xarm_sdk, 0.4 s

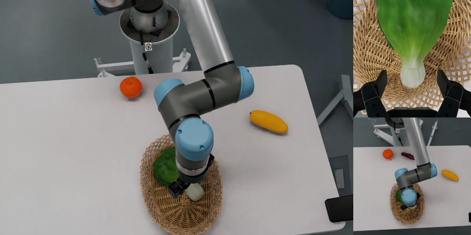R 589 401 76, 0 0 -100, -91 42 0, 78. Camera 850 452 970, -43 -16 -89, -38 92 2
arm.set_servo_cartesian([588.8, 400.9, 75.7, -180.0, 0.2, -114.6])
arm.set_gripper_position(752)

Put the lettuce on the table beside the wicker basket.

arm.set_servo_cartesian([588.7, 401.0, 49.9, -180.0, 0.2, -114.6])
arm.set_gripper_position(753)
